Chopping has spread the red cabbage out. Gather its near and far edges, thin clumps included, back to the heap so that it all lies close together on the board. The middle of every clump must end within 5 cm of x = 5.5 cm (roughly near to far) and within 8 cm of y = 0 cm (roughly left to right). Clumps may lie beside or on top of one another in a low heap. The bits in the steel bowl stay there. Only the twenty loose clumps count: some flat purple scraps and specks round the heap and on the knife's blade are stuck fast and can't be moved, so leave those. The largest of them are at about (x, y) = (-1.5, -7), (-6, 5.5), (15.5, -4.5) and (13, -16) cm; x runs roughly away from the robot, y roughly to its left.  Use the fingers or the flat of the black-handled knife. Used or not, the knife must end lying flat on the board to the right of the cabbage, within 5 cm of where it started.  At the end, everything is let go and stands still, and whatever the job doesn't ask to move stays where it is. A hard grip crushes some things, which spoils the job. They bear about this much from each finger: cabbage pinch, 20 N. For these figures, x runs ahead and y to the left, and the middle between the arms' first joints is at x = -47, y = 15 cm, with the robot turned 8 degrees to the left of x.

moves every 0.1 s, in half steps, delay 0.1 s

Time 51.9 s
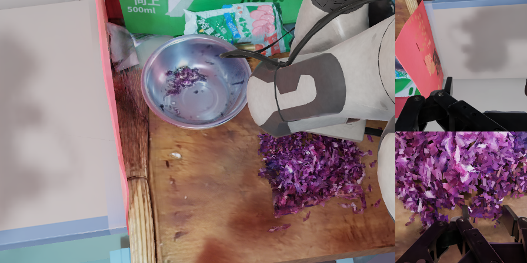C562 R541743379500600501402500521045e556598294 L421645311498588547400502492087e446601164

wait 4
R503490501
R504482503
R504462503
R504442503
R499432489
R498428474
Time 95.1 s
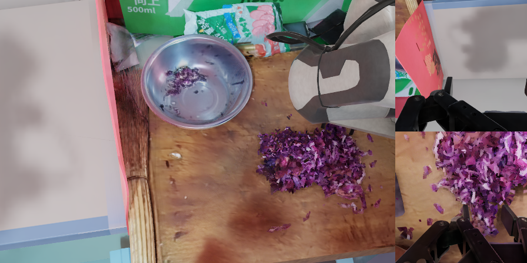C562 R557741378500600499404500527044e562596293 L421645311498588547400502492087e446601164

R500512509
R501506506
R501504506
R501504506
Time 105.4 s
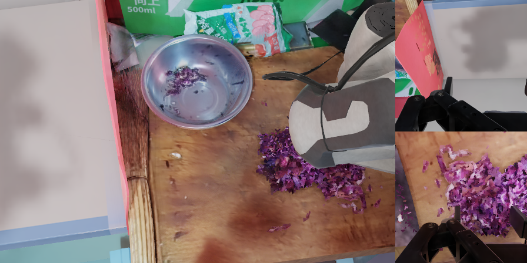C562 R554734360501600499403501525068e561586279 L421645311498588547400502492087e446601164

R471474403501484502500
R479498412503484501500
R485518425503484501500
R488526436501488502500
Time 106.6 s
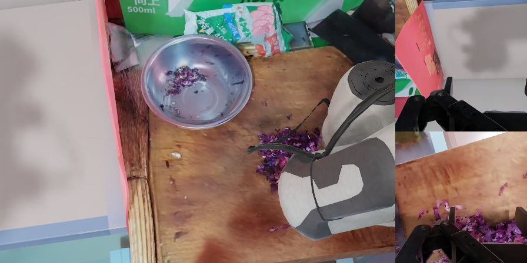C562 R548738343501600500401501513074e560583274 L421645311498588547400502492087e446601164

R499516489501492502500
R500510491500494500500
R500504491
R500500491
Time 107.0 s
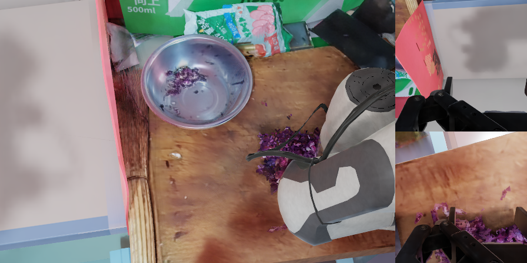C562 R548741343501600500401501511074e560584276 L421645311498588547400502492087e446601164

R501498493
R501498493
R501498493
R501498493
R501498493
R500498496
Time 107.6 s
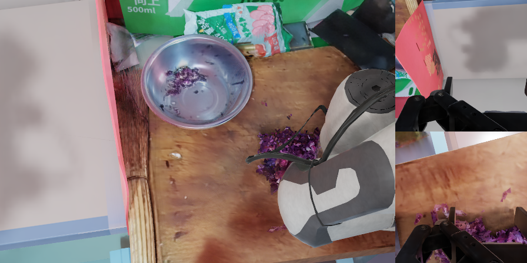C562 R548741342501600500400501510074e560584276 L421645311498588547400502492087e446601164

R501496497
R502496499
R502496499
R502496499
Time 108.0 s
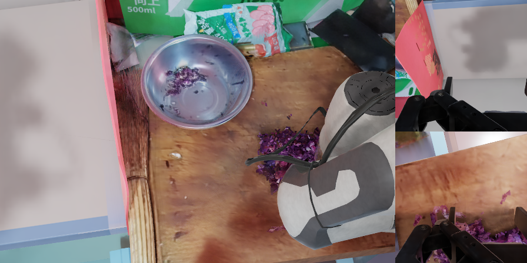C562 R548741342501600500400501509074e560584276 L421645311498588547400502492087e446601164

R502496499
hold
hold
hold
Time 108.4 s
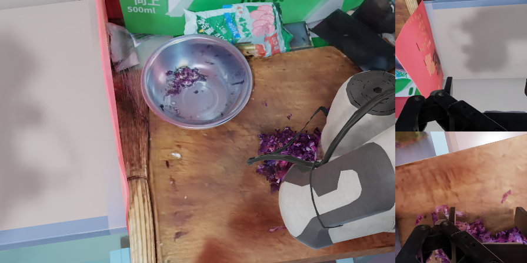C562 R548741342501600500400501509074e560584276 L421645311498588547400502492087e446601164

hold
R500504500
R500508500
R500510500
R500514500
R499516503
R499520503
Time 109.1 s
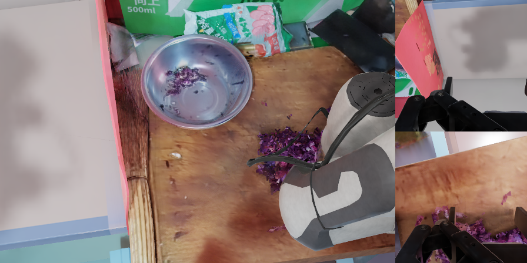C562 R548741341501600500400501509074e560583276 L421645311498588547400502492087e446601164

R500522504
R500524504
R500522504
R500520504
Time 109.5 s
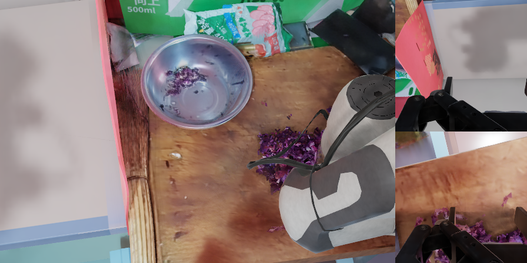C562 R548742341500600500400500509074e560584276 L421645311498588547400502492087e446601164

R501518506
R499516507
R499514507
R499514507
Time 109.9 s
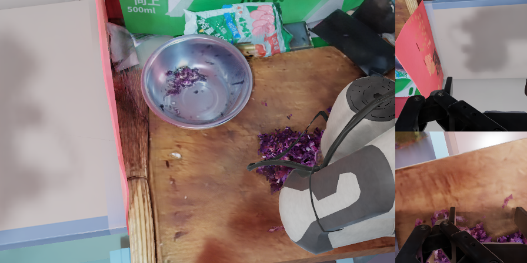C562 R548742341500600500400500509074e560584277 L421645311498588547400502492087e446601164

R499512507
R499510507
R500506509
R501502506
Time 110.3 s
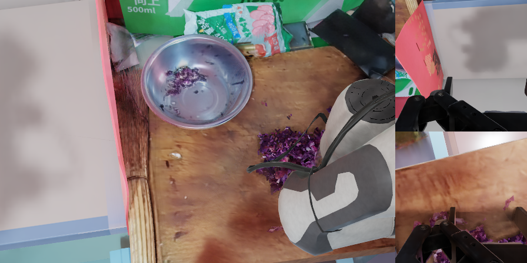C562 R548744341500600500400500509074e560585278 L421645311498588547400502492087e446601164

R500500504
hold
hold
hold
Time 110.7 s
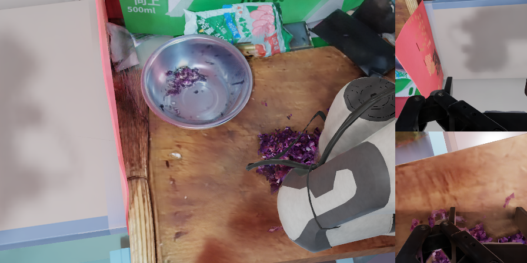C562 R548744342500600500400500509074e559585279 L421645311498588547400502492087e446601164

hold
hold
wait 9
R501500497498488501500
R501502497498476501500
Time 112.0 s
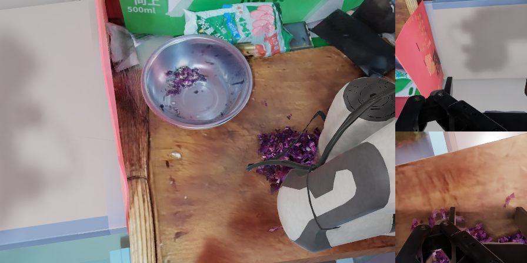C562 R548744342501600500400501509074e559585279 L421645311498588547400502492087e446601164

R501502497498464501500
R502502499499460503500
R502502499499456503500
R502502499499456503500
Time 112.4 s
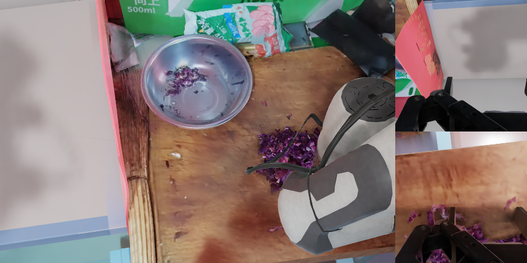C562 R548744342501600500400501494074e560585279 L421645311498588547400502492087e446601164

R502502499499460503500
R500502500499466503500
R498502501501476502500
R498502501501484502500
